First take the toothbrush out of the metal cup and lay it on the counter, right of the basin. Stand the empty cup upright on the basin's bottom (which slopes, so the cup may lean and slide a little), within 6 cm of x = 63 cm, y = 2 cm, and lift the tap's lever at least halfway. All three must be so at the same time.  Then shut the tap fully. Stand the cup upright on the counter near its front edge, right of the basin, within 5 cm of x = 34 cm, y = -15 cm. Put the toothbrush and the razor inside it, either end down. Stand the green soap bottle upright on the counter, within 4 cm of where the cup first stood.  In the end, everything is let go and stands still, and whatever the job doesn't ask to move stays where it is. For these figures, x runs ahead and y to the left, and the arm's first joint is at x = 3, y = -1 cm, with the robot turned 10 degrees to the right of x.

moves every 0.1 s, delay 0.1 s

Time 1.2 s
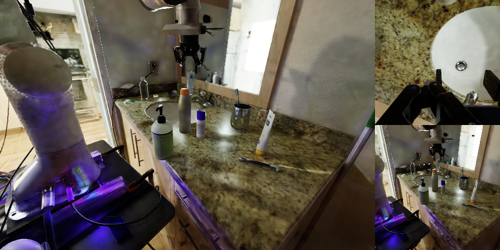C526 R508524428507598516408501538059e415431342

R597513492498488487490
R597513492498488487494
R588511494498489489491
R579510496499490490500
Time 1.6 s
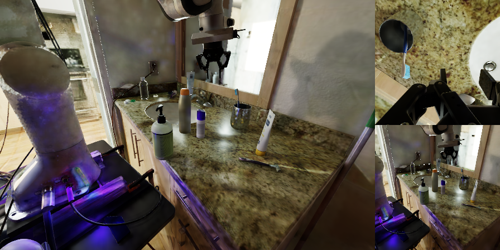C526 R535528424518597516405513527048e426433352

R562507499500492492500
R548505501500493494500
R531501502501496496500
R519499503501497498500
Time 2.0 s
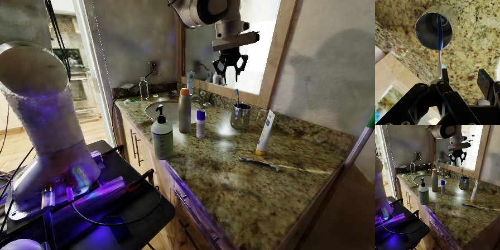C526 R551531423523596516404520520044e434435360

R512497502
R508496501
R507497501
R506497500
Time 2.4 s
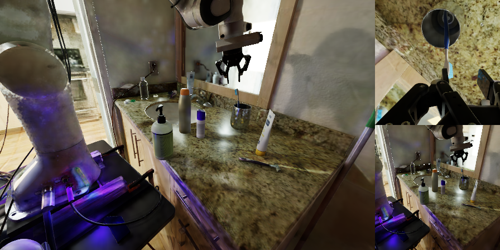C526 R554531423524596516404521518044e436436361

R505498500
R504500500
R502500500
hold
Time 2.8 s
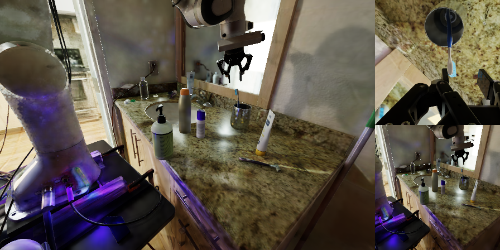C526 R555531423524595517404521518044e436436361

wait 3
R502508501
R505517502500499500500
R510529503499497499500
R514538503499496499500
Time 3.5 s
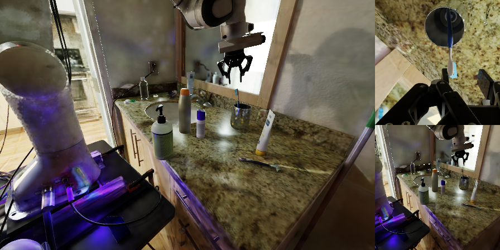C526 R556533424524595518404521517044e438437362

R515541504499496499500
R514539505499497500500
R513532506500498500495
R511526507500498499495
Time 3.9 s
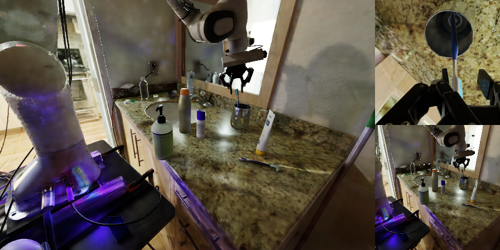C526 R559545424524596517403521514044e443440367

R509520507
R507517507
R504510506
R502505504
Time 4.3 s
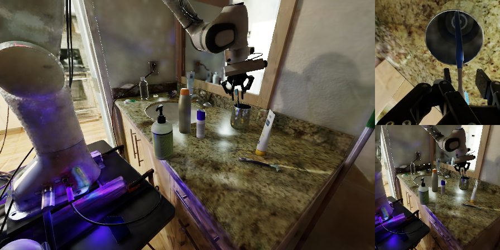C526 R562552425524596517403522512039e447443370

R501501503
R500499503
R500498503501500500461
R500499503501500500461
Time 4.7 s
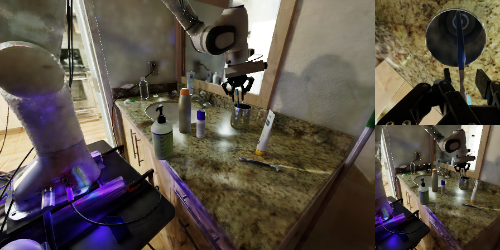C526 R562552425524596517403522512038e448444371

R499499502501500500464
R499500501500500500474
R499500500500500500483
R499500500500500500489
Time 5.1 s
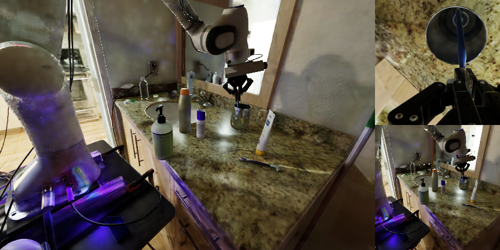C526 R562552426524595518403522513011e448444371

R499500500500500500490
R499500500500500500490
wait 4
R499492499
R500484498
R500467497
R499451496
R497439493
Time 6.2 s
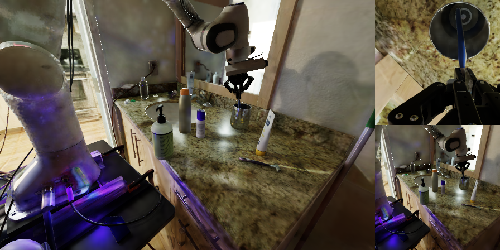C526 R563549427525595519403523513011e447443370

R496432489
R496437487498501502490
R496445487497502502490
R496460488497503502490
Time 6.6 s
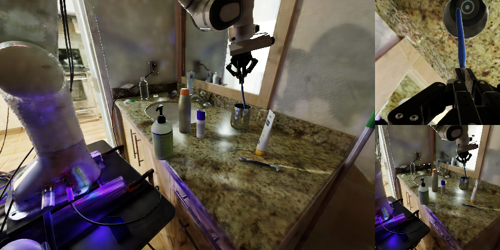C526 R564530427525594521403523511011e443440366

R497472489497503502490
R498485490497503502490
R498493491497503502490
R498497491496503502490
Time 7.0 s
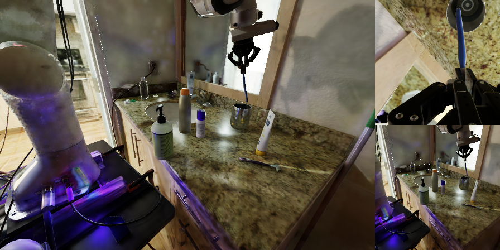C526 R563522426525594522403523511011e440438363

R498498491496503502490
R498498491497503501490
R498498492497503501490
R498498493497502501490
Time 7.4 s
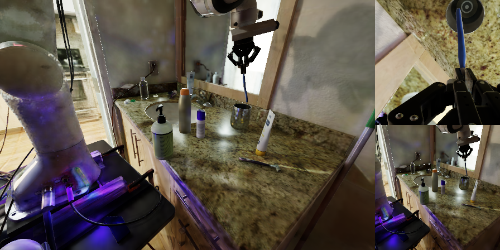C526 R563522425524595520403523511011e440438363

R498497496
R498497499
R498498501
R498500502
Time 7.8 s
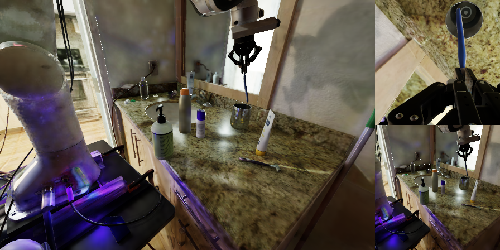C526 R563521424524595518403522512011e440438363

hold
hold
hold
hold
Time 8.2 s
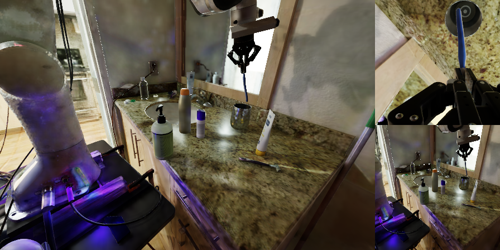C526 R563521424524595518403522512011e440438363

hold
R495506498492498501490
R491510496483497502490
R482524495473495503490
R478535495467493503490
R474551495463492503490
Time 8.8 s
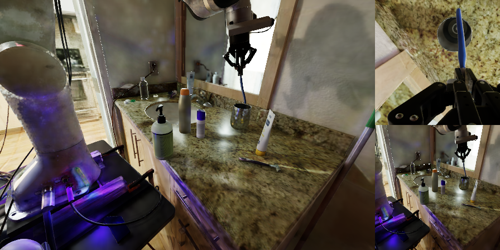C526 R557524421521598500402521504011e440439365

R472562493461492504490
R470569492460492504490
R470571491460492504490
R473571491462492503490
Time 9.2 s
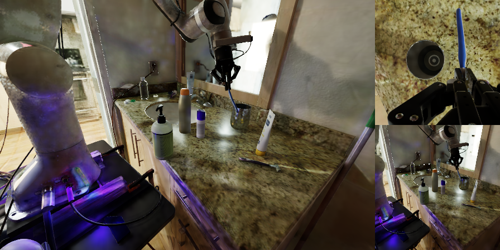C526 R546541418518591462402514488011e442443375

R476571491463493503490
R485565494470494503490
R493559497476495503490
R501548500485497502490
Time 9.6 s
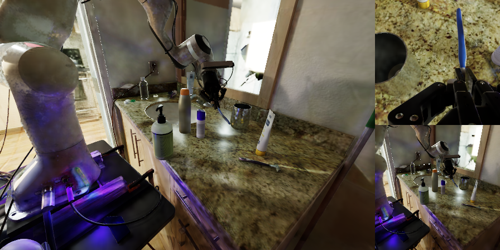C526 R536561414519572433403504477011e444453390

R504540501490499501490
R505534503495500501490
R504532504
R503530505
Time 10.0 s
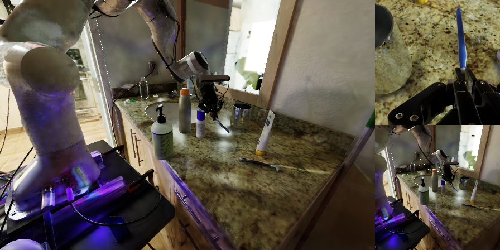C526 R536572413520564426403500474010e447461398

R503530505
R503525506
R503520507
R503516507
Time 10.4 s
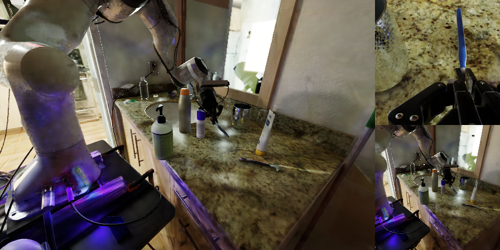C526 R536577412520562424403500475010e449464400

R503513507
R502512507503499501490
R501512505
R500509503
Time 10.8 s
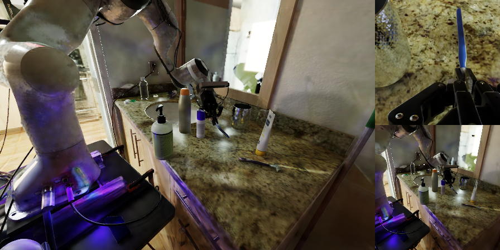C526 R536579413520563425403500474010e449465400

R500506501
R500502500
R500500500
hold
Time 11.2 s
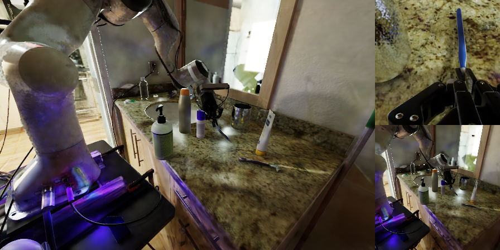C526 R537581414520564426403500474010e450466400

hold
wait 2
R499499500500501501516
R499499500500501501516
R499499500500501501516
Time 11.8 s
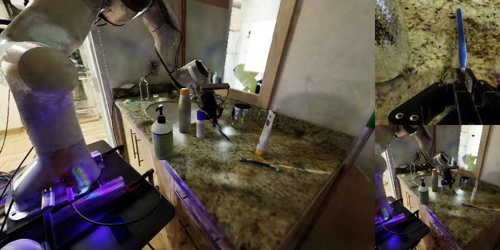C526 R537581414520564426403500474011e450466400

R498500499500501501515
R498500499499501501505
hold
hold
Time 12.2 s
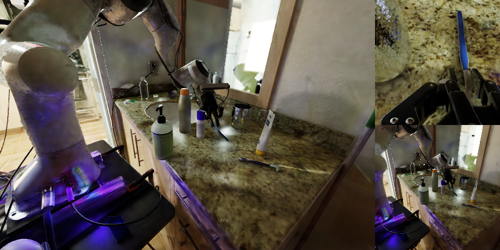C526 R537581414520565426403500474027e450466400

hold
hold
hold
hold
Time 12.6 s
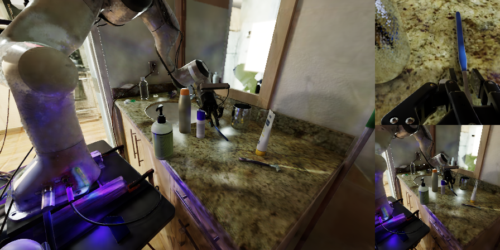C526 R537581414519564426403500475027e450466400

hold
R500490502
R499480504
R499462505502501499500
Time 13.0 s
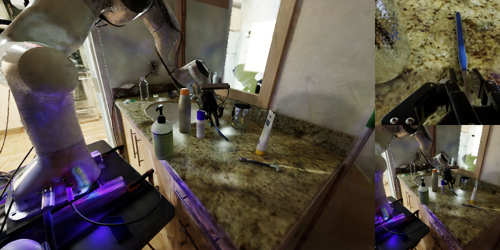C526 R537580414519564425403499475027e450466400

R497447506504504498500
R498441499511513495500
R499441491516521493500
R503449482520527490500
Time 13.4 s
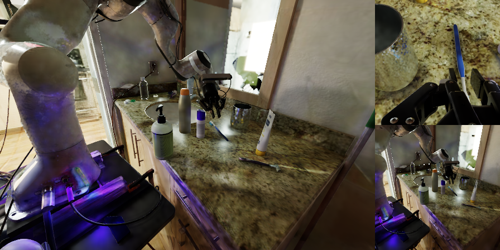C526 R537568416515567427402502482027e449462397

R505456475522531489500
R508464475523533488500
R509469477523534488500
R513475482523534487505
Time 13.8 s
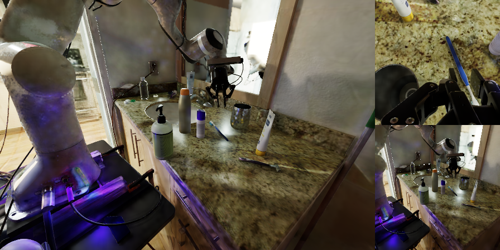C526 R541554411501580440402512514027e449454388

R518479486523534486505
R526484490523534486506
R532487493522534486500
R539489497522534486505
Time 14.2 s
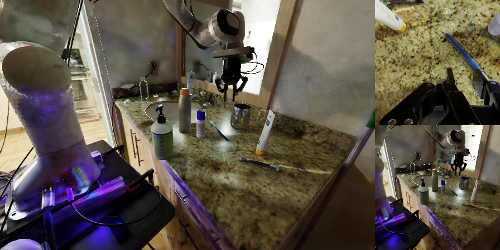C526 R548548407494592461414515549033e451450380

R545489499522535487500
R545490501520533487505
R545491501519532488500
R538494501514526490500
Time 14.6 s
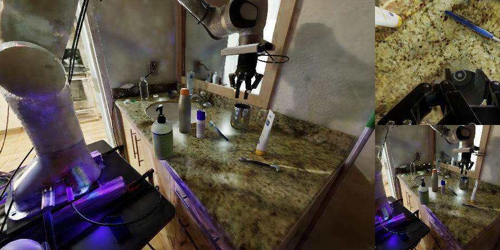C526 R560544406495599484436509577038e454449375

R530497501511520492500
R520500501506513494500
R513502501502508496500
R508503500500506497500
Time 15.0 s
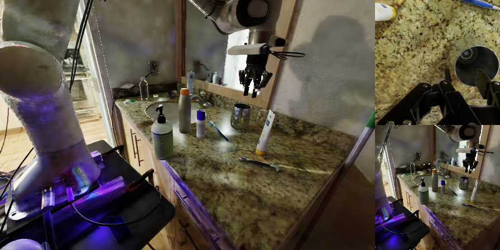C526 R567543407499600497451503587039e456450373

R507503500500504497500
R506502499500504497500
R506502499500503497500
R504502499500503498500
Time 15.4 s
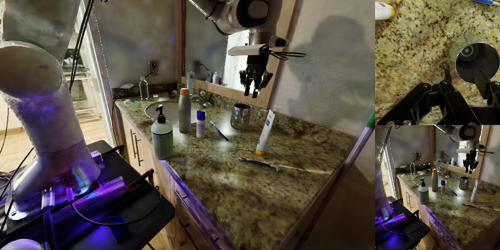C526 R568543407500600497453503588039e456450373

R502502498
R500501498
hold
hold
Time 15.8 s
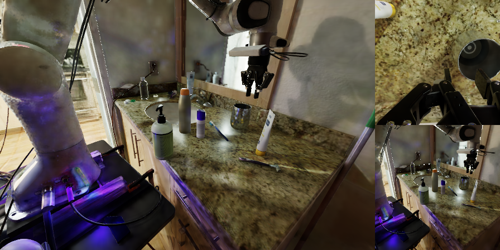C526 R569543407501600497455503589039e457450373

R498500501
R497500501
R498500500
R498500499
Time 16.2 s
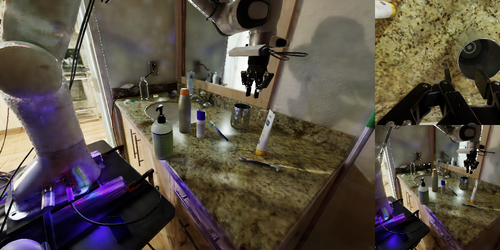C526 R569543407502600497455504589039e456450374

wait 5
R499509500
R499520500
R499532500
R499541501
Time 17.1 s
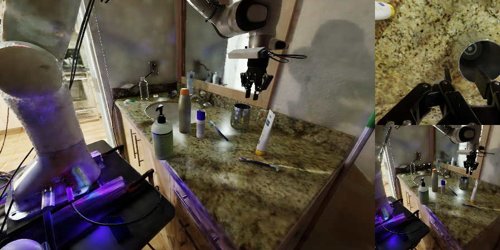C526 R569546406502600497456503590039e457451374

R501541502
R502537502
R503531502
R503526502
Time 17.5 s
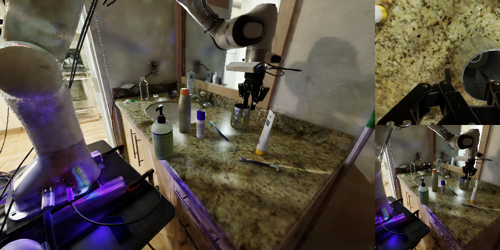C526 R568557406502600497457504590039e458452376

R503517503
R503510503
R503505503500497500462
R503503503500497500462
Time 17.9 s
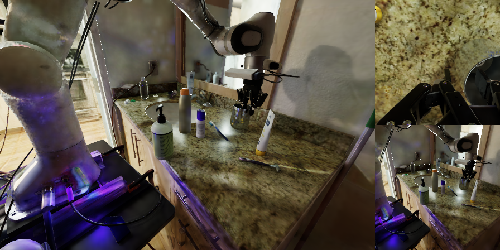C526 R568561406502600496457504590037e459454377

R503503502500497501464
R503503501500498501474
R504503500500498501484
R504502500500499500494
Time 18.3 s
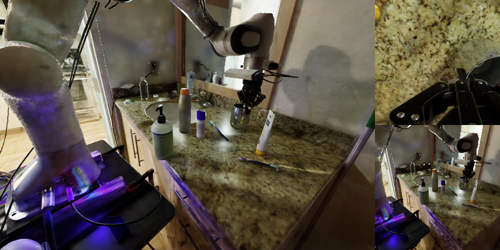C526 R568562407502600496455504589006e459454377

R504501500
R503501500
R503501500
hold
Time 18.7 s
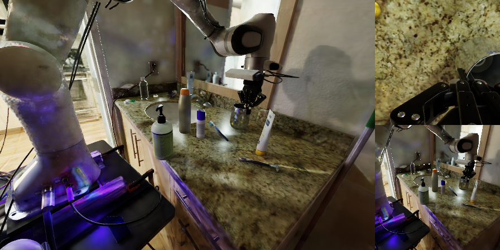C526 R569562407502600497455504589005e460454376

hold
hold
R498501499
R498492499
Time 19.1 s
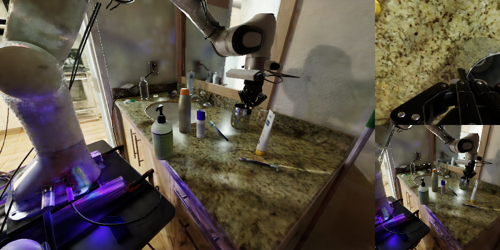C526 R569562407502600497455504589005e460455377

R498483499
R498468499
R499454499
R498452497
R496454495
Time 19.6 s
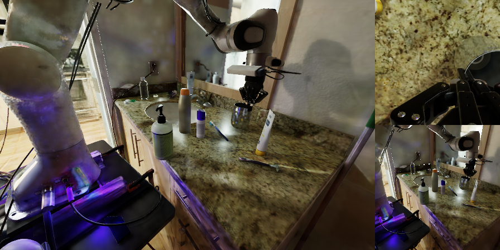C526 R570557408502600497454503589003e460454376

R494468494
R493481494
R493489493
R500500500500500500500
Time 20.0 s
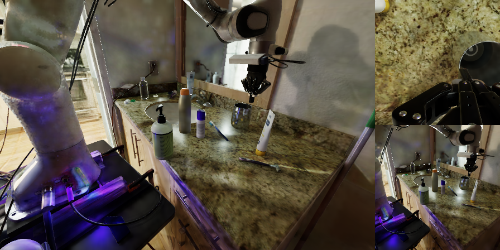C526 R570549408502600498454503589000e458452375

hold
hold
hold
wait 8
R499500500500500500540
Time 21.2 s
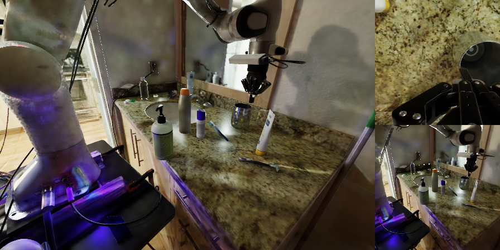C526 R571549408502600498454503589000e459453375

R499500500500500500540
R499500500500500500537
R499500500500500500527
R499500500500500500518
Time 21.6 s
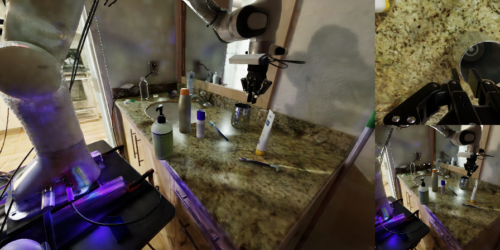C526 R571549408502600498454503589026e459453375

R499500500500500500509
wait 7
R499507500
R498514500
R498522500499501500500
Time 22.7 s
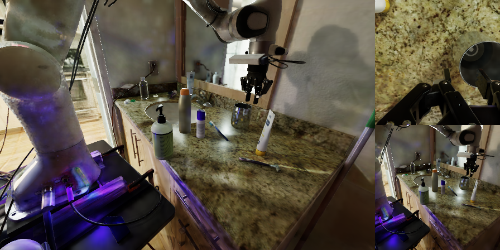C526 R570550408502600498454503589040e459453375

R499527500
R500529500
R501528501
R502524501
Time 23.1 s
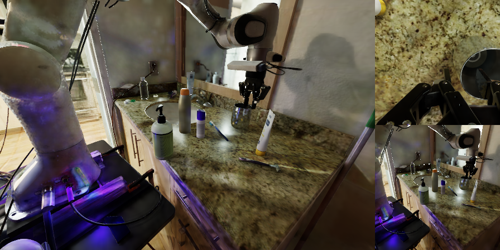C526 R569556408501600497454503589040e459454376

R502521501
R502515501
R502510502
R502506502501502500461
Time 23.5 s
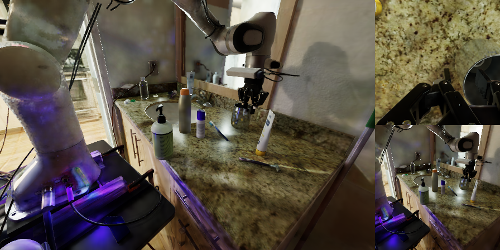C526 R569561407501600496453504588040e460455377

R502504502501502500461
R503504502501502500464
R503504502501502500473
R503503502501502500483
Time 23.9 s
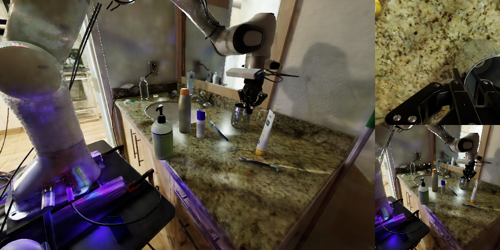C526 R569561408501600496454504588012e460455377

R503503501501501500493
R502502501500501500495
R502502501500500500495
R502502501500500500495
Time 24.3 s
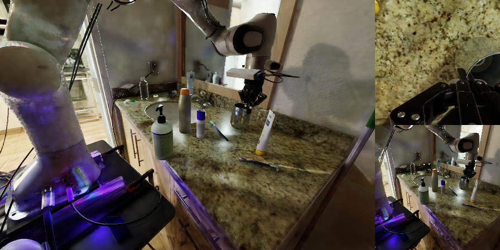C526 R569562408501600497455503589005e461455377

R502502501
R502502501
R502502501
R501502501
R500493500
R499484500
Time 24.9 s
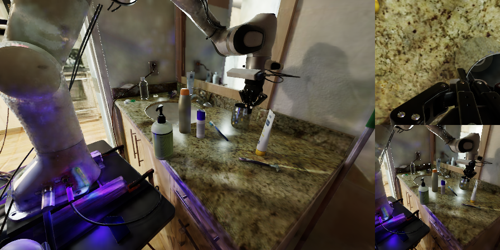C526 R570562408501600497455503589005e461456377

R499469500
R498455499
R497451498
R494453496
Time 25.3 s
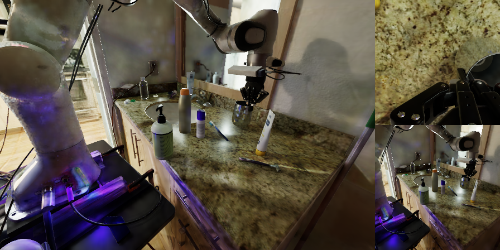C526 R572558409502600497455503589005e461456377

R492463493
R491473492
R491481491
R492484490
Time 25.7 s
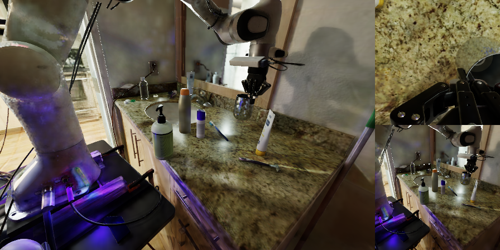C526 R572551410502600499455502589005e460454376

R492484490
R492484491
R493485492
R494488494
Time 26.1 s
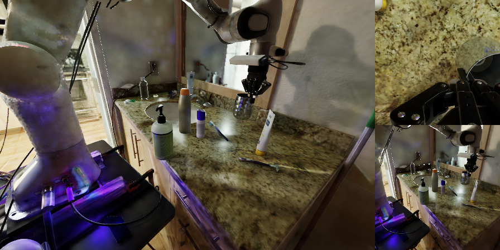C526 R571550409501600498455502589005e460454375

R495493497
R496499499
R497504500
R497505500
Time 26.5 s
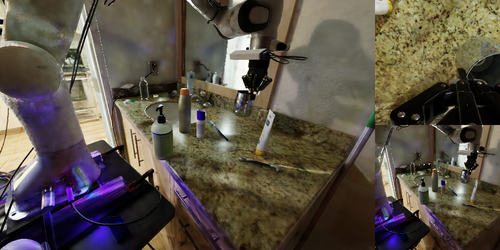C526 R570546408501600497455503589005e458452374

R499504501
hold
R502500501
R503499501
